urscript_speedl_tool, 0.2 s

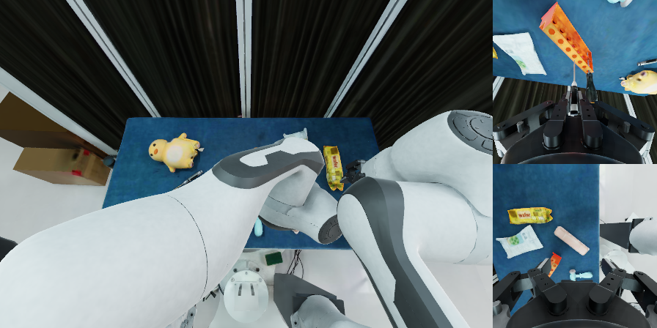R 259 515 125, 0 100 1, -8 1 -100, 85. L 99 620 261, -19 70 69, -96 0 -27, 11. Camera 829, 0 92 40, 100 0 0

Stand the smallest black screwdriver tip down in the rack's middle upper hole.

speedl(in_tool([0.000, 0.000, 0.000, 0.00, 0.00, 0.00]), a=5) # right
rq_move(0) # right
speedl(in_tool([0.019, -0.002, 0.021, 0.00, 0.00, 0.00]), a=5) # left
rq_move(254) # left
